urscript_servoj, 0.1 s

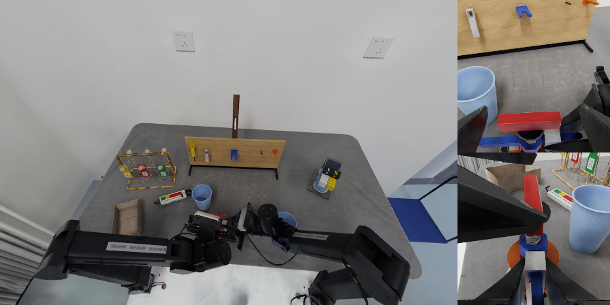R joints 48 82 25 34 -28 -13, 194 29 115, 19 91 -37, 98 -20 0, 16. L joints -81 70 44 -26 -60 -49, 188 55 187, 89 -18 -42, -19 -98 1, 82. Camera -101 2 845, 67 4 -75, 7 -100 1
servoj([0.8384, 1.4342, 0.4404, 0.5915, -0.4863, -0.2281]) # right
rq_move(210) # right
servoj([-1.4200, 1.2214, 0.7618, -0.4574, -1.0385, -0.8578]) # left
rq_move(23) # left

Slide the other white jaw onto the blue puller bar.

rq_move(255) # right
servoj([-1.2679, 1.1875, 0.8302, -0.5119, -0.9482, -0.7644]) # left
